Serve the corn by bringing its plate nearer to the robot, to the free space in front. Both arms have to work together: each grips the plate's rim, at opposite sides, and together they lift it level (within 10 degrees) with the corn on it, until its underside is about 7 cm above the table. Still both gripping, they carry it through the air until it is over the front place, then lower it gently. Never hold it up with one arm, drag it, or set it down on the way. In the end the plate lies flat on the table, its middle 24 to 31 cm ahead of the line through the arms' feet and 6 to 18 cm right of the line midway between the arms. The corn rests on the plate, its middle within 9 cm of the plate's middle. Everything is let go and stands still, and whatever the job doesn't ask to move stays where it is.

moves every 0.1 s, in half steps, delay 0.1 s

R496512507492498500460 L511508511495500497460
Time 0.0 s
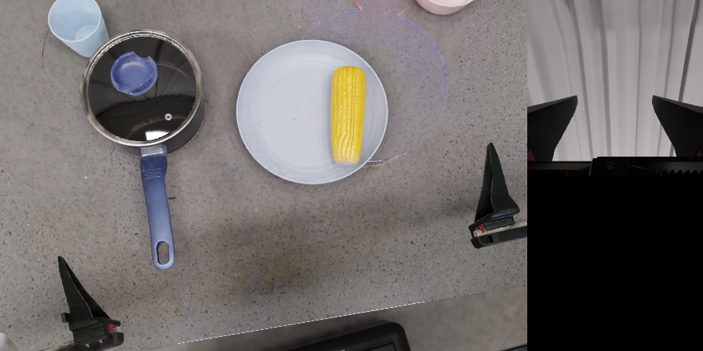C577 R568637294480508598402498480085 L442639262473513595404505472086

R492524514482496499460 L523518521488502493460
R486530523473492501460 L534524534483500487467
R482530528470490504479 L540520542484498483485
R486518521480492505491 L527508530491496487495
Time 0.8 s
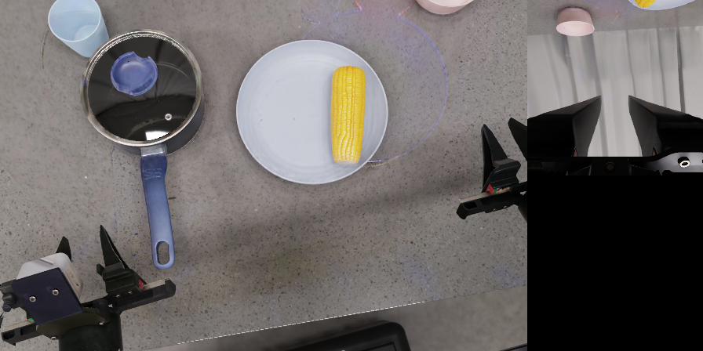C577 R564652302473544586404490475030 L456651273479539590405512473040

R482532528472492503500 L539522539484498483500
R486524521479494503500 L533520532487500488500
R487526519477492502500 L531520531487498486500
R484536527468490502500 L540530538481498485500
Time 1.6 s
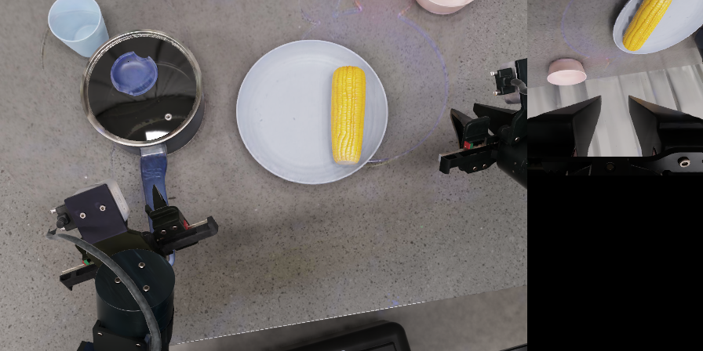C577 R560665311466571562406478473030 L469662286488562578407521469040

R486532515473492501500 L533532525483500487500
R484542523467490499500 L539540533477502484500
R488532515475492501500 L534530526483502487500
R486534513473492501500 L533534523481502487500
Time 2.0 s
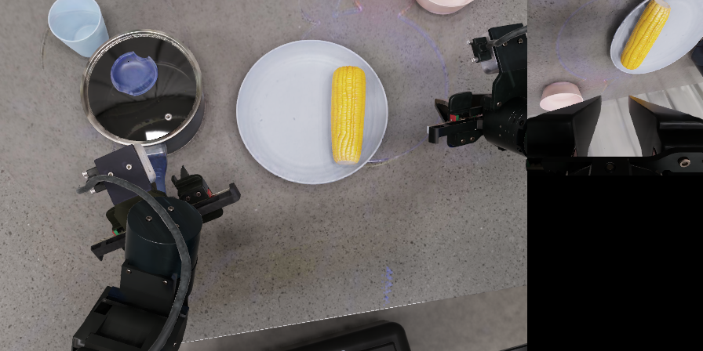C577 R558672315464581547407474474030 L475668292495571571409526468040

R484542521467490501500 L539544531477500486500
R486534513473492501500 L531536523482500489500
R485536508470492502500 L530538518480500488500
R483542518465490501500 L538546529477502486500
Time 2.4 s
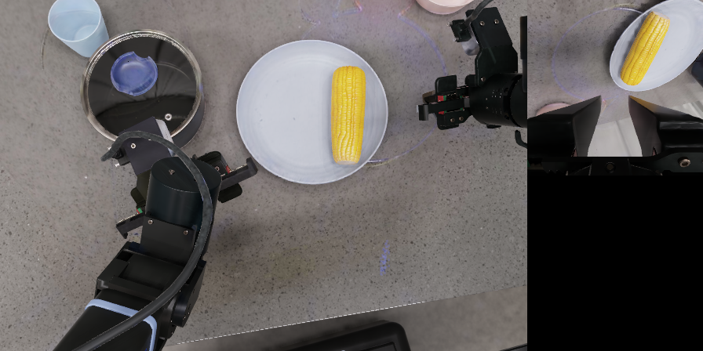C577 R556678319462587531408469475030 L481674297501578562411529465040

R487534511473492501500 L530538520483502487500
R486536507470492502500 L526540517481500487500
R482542514464490503500 L532546527477500486500
R485534508470492502500 L526540519480500488500
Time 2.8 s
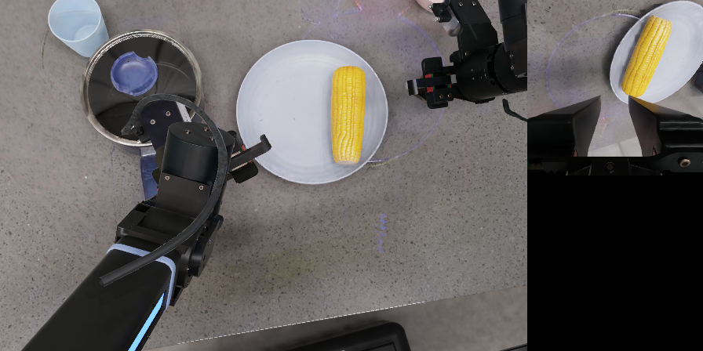C577 R554685325461591512409464478030 L488681303510585552414533462040

R488530499473492501500 L522538510482500491500
R486528505475492501500 L521538514482500491500
R486532505475492501500 L523538514484500491500
R488526499477494502500 L516534509485500494500
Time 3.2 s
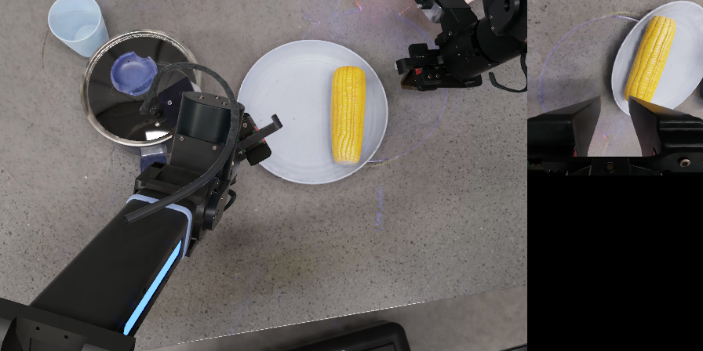C577 R552691327461592497410462480030 L492687306516589543416535460040

R488520497481496503500 L512528507487500494500
R491516495482496504500 L511524505489500495500
R491514495485496502500 L508522502490500497500
R491514494487496503500 L508522502490500497500
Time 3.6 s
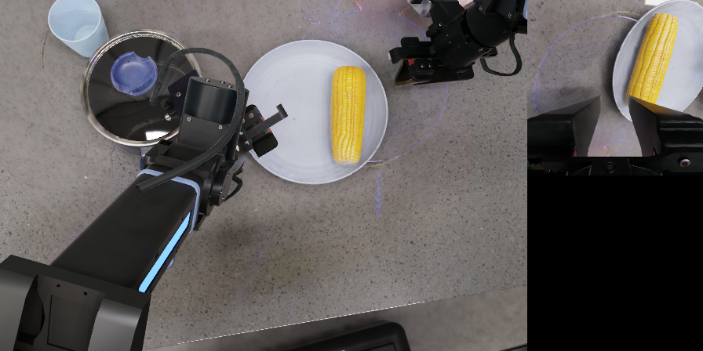C577 R551694329461591489410460482030 L495690308519590538417536458040

R491514495487496503500 L508522502490500497500
R491514495487496503500 L506522502492500498500
R491512494487498503500 L504520501492500498500
R494510490491498502500 L502514499494500498500
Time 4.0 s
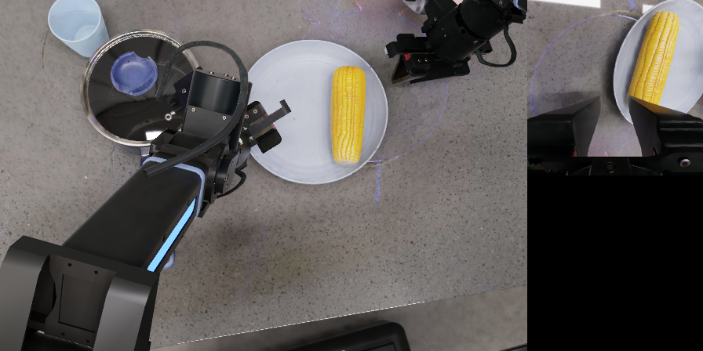C577 R551696330461591484411459483030 L496693309522591535417536457040

R494506490493498502500 L501510498
R494504490 L499510498
R494506490 L499510498
R494506490 L497510495
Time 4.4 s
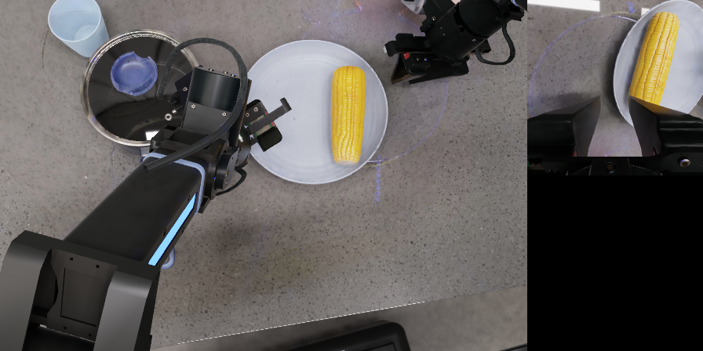C577 R550696330461591483411458483030 L496693310522591535417537457040

R494506490 L499510496
R496502493 L499508498
R499502498 L499506498
hold
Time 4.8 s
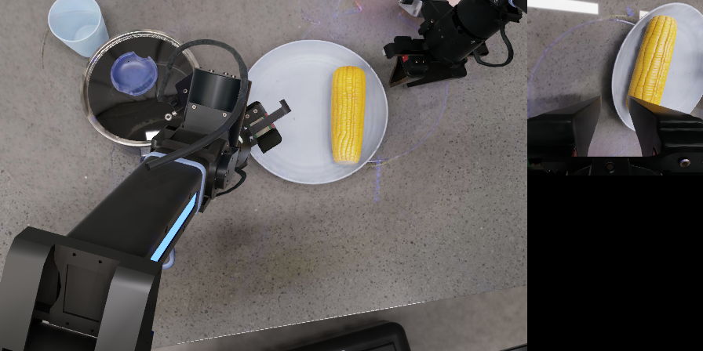C577 R550696329460590481411457483030 L496694309522592534417536457040

hold
hold
hold
R498512499 L499516498505496503500
R497526497 L499532498511492507500
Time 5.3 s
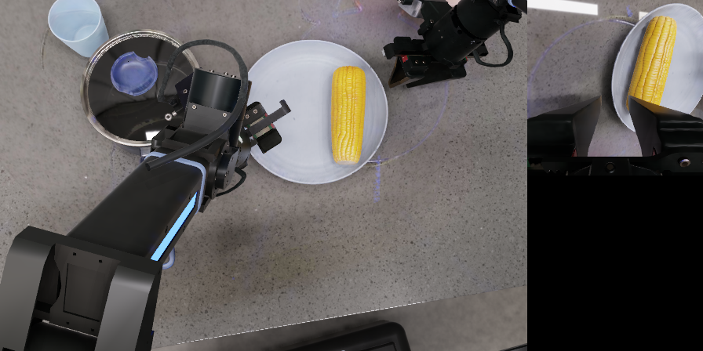C577 R550697329460590481411457483030 L496695309521591535418536456040

R493538496 L502542501514490510500
R491538495 L504536509516490509500
R490532497 L501528513515492506500
R492526500 L501522513512494503500
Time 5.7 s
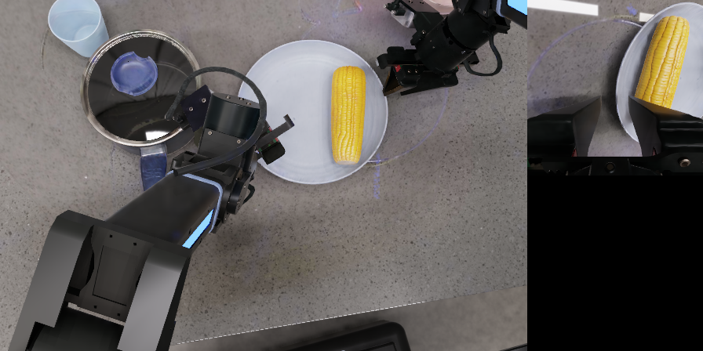C577 R548703328460590480412457482030 L496703308514590542418534454040

R494520500 L501518511508498502500
R494518498 L504514507
R495516497 L502512507
R497512497 L502508507
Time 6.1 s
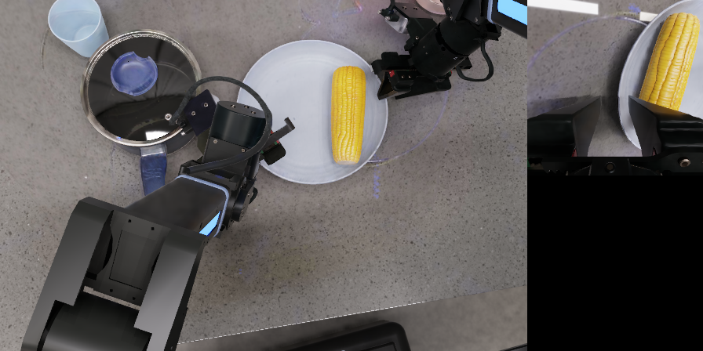C577 R547707328460590481412457482030 L496706310513589544418535454040

R496512499 L502508507
R496514499 L502510509
R495514497 L502510507
R496508499 L501504504
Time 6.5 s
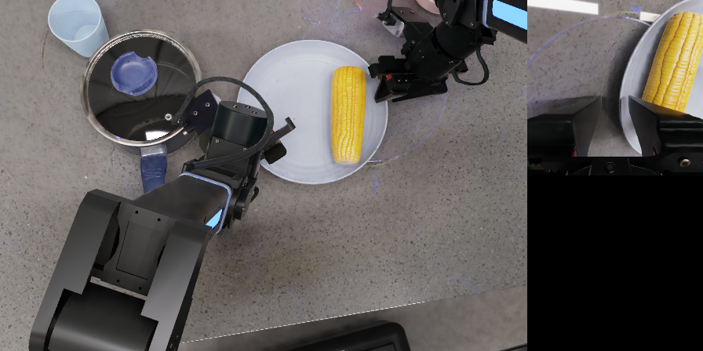C577 R547709327460590481412457482030 L497709310513589544418535454040

R498504499
L501498504
hold
hold
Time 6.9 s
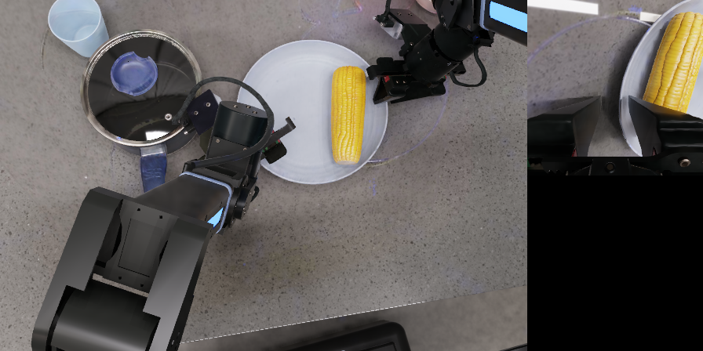C577 R547709327460590481412457482030 L497709311513588545418535454040

hold
hold
R498500499501500498469 L502500501500498500461
R494500498501500498469 L505500503500498500461
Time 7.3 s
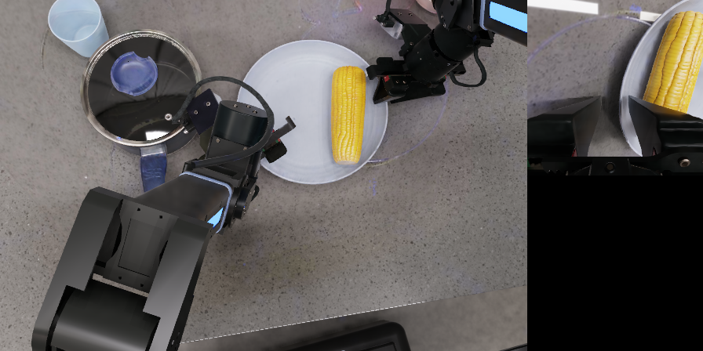C577 R546709327460590481412457482016 L497708311512588545418535454026

R496502499501500498484 L506500502500500500475
R506506500502500494494 L502502499498500499490
R507506498502500494494 L502502499500502500490
R507506498502500494494 L503502497500502500490
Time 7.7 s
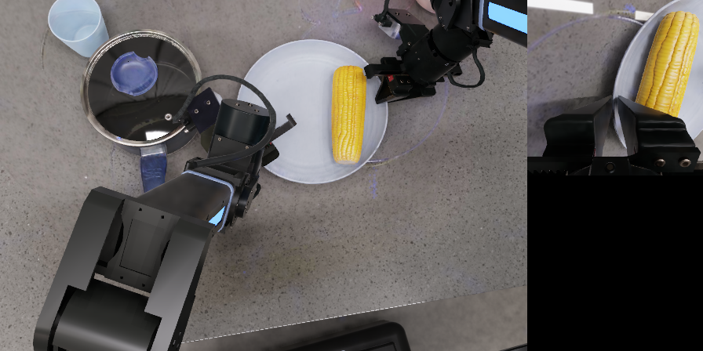C577 R545708327458589481413454483007 L497708312512588546419535453011

R506504500500498494494
R506504500500498494494 L503502497
R506506500502498494494 L503502497
R506506500
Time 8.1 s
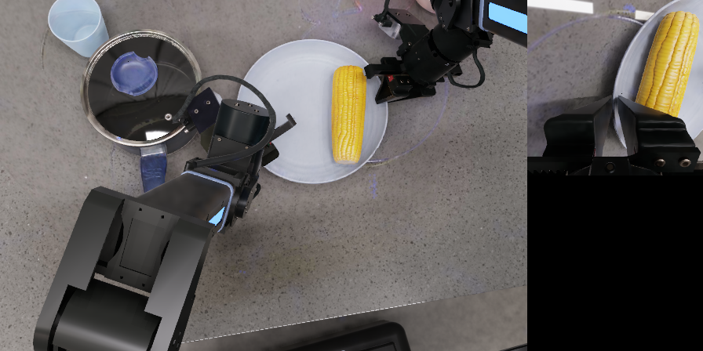C577 R545708327458589481412455483007 L497708312512588546419536453011

R506504500
R506504500
R506504500
R506504500
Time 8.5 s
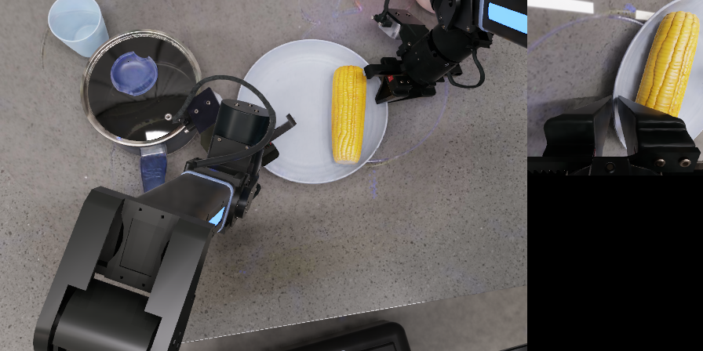C577 R545708327458589481412455483007 L497708312512588546419536453011

R506504500
R506504500
R506504500
R504504499
R504492499 L502490499
R504480499 L502478499
